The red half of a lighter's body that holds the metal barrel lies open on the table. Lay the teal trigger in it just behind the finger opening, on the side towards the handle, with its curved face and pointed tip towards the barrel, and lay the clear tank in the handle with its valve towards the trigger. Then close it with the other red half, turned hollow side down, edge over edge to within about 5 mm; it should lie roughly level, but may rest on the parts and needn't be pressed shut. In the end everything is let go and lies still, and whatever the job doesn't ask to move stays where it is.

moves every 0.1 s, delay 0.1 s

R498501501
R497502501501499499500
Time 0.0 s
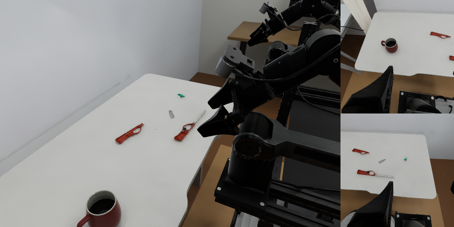C533 R582571497428564526536502593100 L519569354429567523531500595100

R490507504503497496461
R483512507505494494461
R475518510507491491476
R470522512508490490495
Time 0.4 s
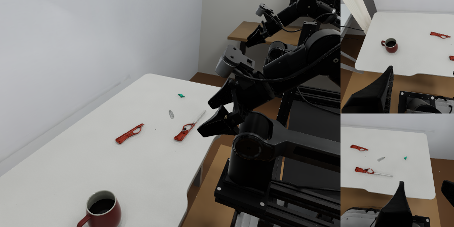C533 R579574498430567525533498595064 L519569354429567523531500595100

R468524513509489489500
R467524513509488489500
R468524514509487489500
R468524514509486489500
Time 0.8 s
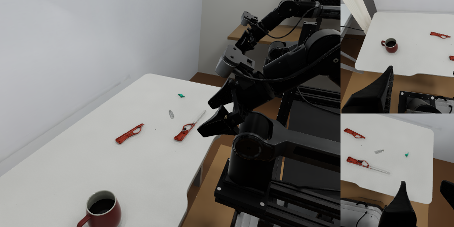C533 R569582501437575522520488597061 L519569354429567523531500595100

R468525515509486488500
R468526514508487489500
R469526515507487489500
R469525516507486489500
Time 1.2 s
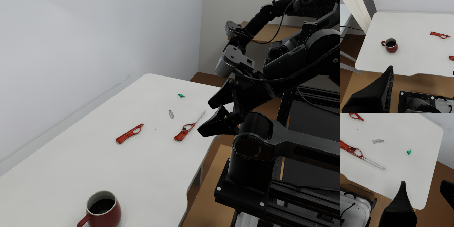C533 R560591505446582519503479598061 L519569354429567523531500595100

R468524516507485489500
R467524517506486489500
R468524518505486490500
R469525518505485489500
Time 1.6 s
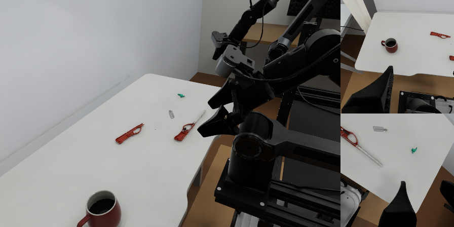C533 R551601509457589516482475595061 L519569354429567523531500595100

R470526518505484489500
R471527518504485488500
R472527519503484488500
R473528519503483488500
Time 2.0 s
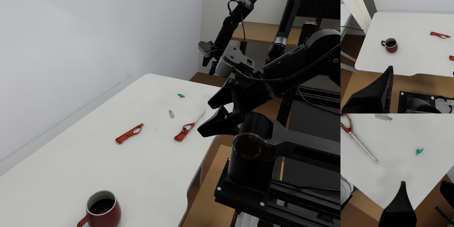C533 R542611514468594512463476590061 L519569354429567523531500595100

R475529519502483488500
R477529518501484487500
R477529519500483487500
R478529519500483487500
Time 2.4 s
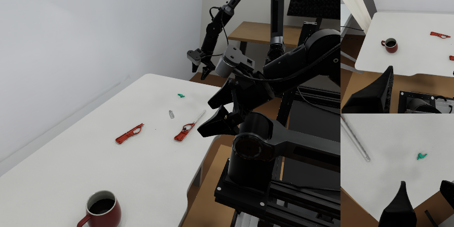C533 R533620520478597509444480581061 L519569354429567523531500595100

R478529519499482488500
R480528518499483488500
R487519513499488491500
R490516512498490492500
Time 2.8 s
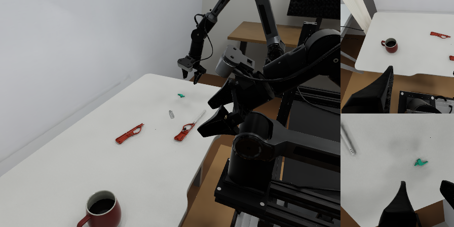C533 R524629525488599505428488568061 L519569354429567523531500595100

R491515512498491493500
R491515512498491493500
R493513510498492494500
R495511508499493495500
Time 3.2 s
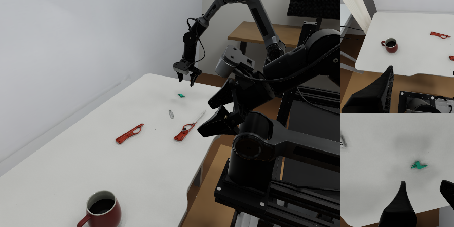C533 R520634529494600503421494561061 L519569354429567523531500595100

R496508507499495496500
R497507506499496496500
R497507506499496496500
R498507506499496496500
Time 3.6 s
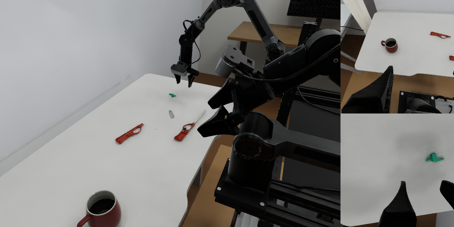C533 R517637530497600501417497556061 L519569354429567523531500595100

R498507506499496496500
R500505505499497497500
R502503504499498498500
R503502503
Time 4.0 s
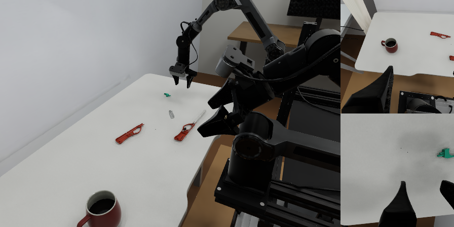C533 R516639531499600500415499553061 L519569354429567523531500595100

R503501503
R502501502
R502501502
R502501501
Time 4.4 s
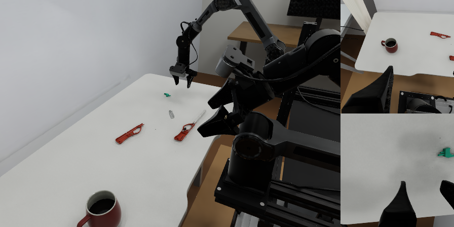C533 R516639532500600500415500553061 L519569354429567523531500595100

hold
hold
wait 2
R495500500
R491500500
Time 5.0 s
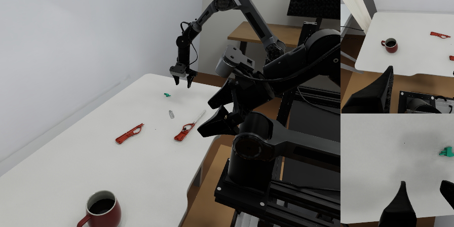C533 R517639532501600500415501553061 L519569354429567523531500595100

R481500501500499500500
R474500500
R479500499
R480500498
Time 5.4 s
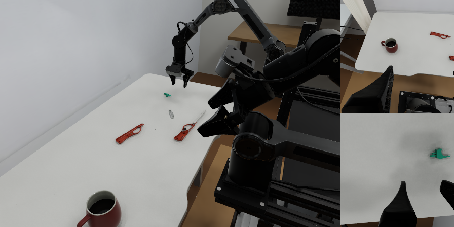C533 R511639534500600500415500552061 L519569354429567523531500595100

R481501498500499499500
R481501498
R483500498
R486500497
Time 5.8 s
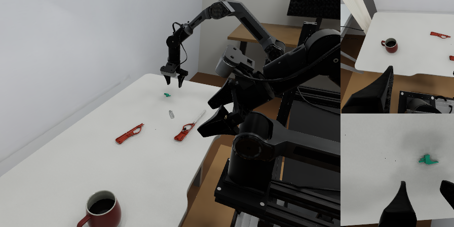C533 R505640535501600500414501551061 L519569354429567523531500595100

R488500498
R489500497
R490500497
R490499497500499500500
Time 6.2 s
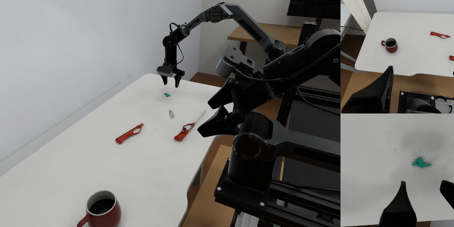C533 R501640535501600500414501551061 L519569354429567523531500595100

R490499497
R493499497
R496499496
R498500496
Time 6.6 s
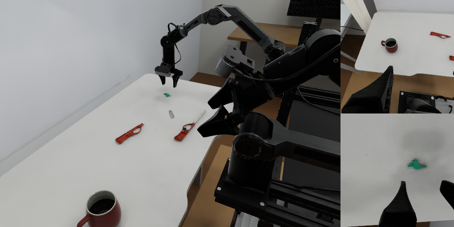C533 R499640535501600500414501551061 L519569354429567523531500595100

R498500496
R498500496
R498500496
R498499497
R499499498
hold
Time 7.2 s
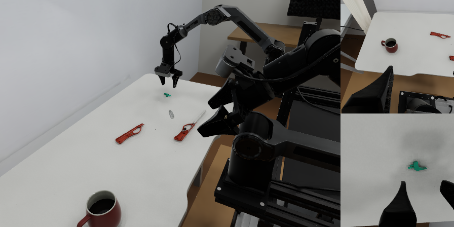C533 R498640535501600500414501550061 L519569354429567523531500595100

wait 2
R498504499
R496508498
R494516496
R494520494
R494520495501501501500
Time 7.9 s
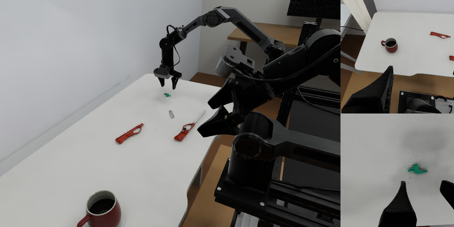C533 R498643533502600499414502551061 L519569354429567523531500595100

R494517497
R494514499
R494511501
R495510502
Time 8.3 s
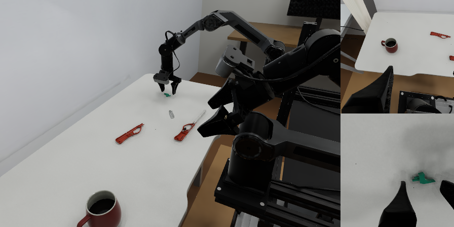C533 R498648531503600499414503552061 L519569354429567523531500595100

R495507502
R496507502
R496508502
R496508502
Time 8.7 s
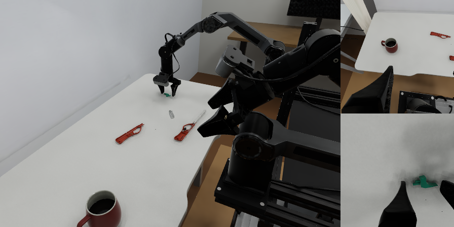C533 R497651531503600499414503552061 L519569354429567523531500595100

R496506502
R496503502
R497502502
R497502502
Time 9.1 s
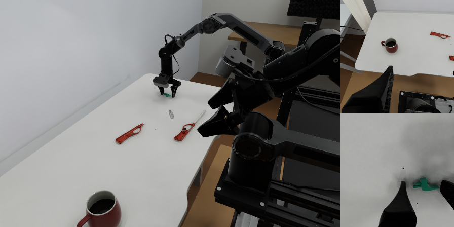C533 R497652531503600499414503552061 L519569354429567523531500595100

R497501502501499502472
R498501502500500501472
R499501501500500500486
R500501501500500500493
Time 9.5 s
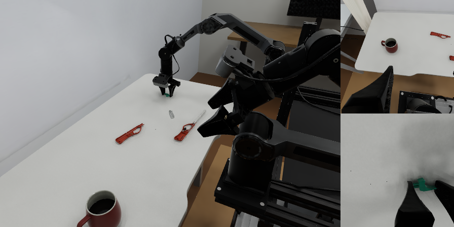C533 R496652532501600500414501552040 L519569354429567523531500595100

R501501500500500500493
R501501500500500500494
R501501500500500500504
R501501500500500500490
hold
R502501499500500499504
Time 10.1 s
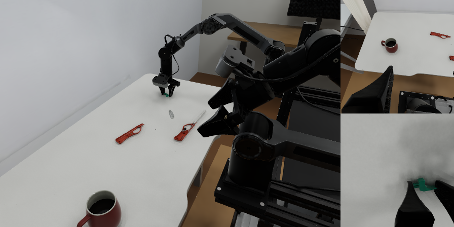C533 R496652532501600500414501552040 L519569354429567523531500595100

hold
R501501499500500500490
R502501500
R501501500500500500504
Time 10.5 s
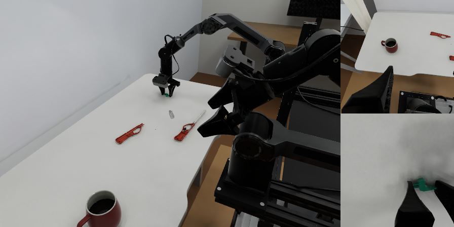C533 R496652532501600500414501552040 L519569354429567523531500595100

hold
R501500500500500499490
R502495500
R502491499499500499504
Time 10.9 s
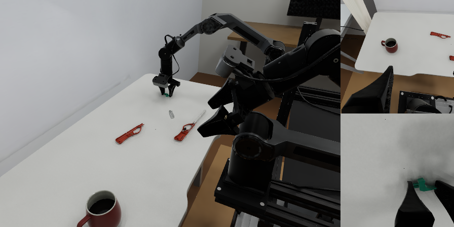C533 R496652532501600500414500552040 L519569354429567523531500595100

R502482497499502499500
R502473494499503500490
R503470486499510501490
R502471480500515502504
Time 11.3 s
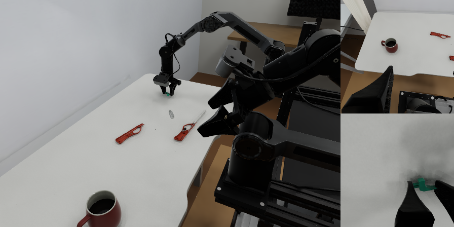C533 R498650531502600500415502553040 L519569354429567523531500595100

R503477472500520502500
R503481468500523502490
R503483467499524503490
R504484468500525503504
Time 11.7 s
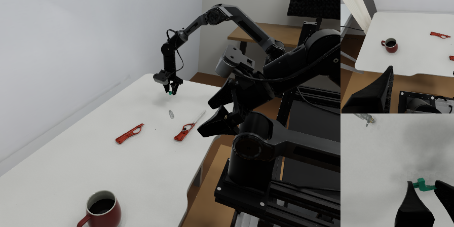C533 R502644522504600499428503570040 L519569354429567523531500595100

R504484468500525504500
R504485467500525504490
R503485466499525504490
R504485465499526503504
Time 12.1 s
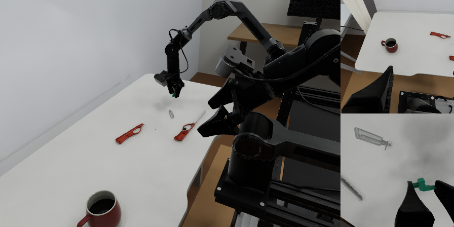C533 R506641511504600500449502586040 L519569354429567523531500595100

R504486465499526503500
R504487464499526503500
R504488463499526503490
R505488463499526503490
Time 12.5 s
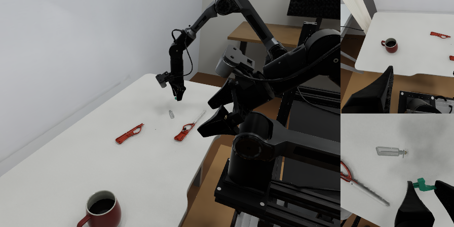C533 R510639500504600500473501596040 L519569354429567523531500595100

R506489462499526503504
R506489461499526503500
R506491461499526503490
R506491460498526503490
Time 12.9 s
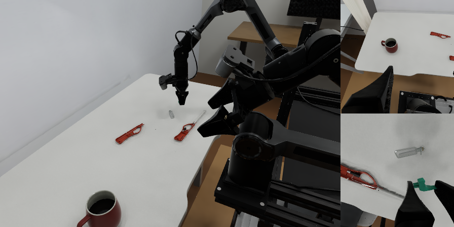C533 R514638487503600501500499600040 L519569354429567523531500595100

R507492460498526503504
R507493460498526503500
R507494460499526503490
R507494460499525503490
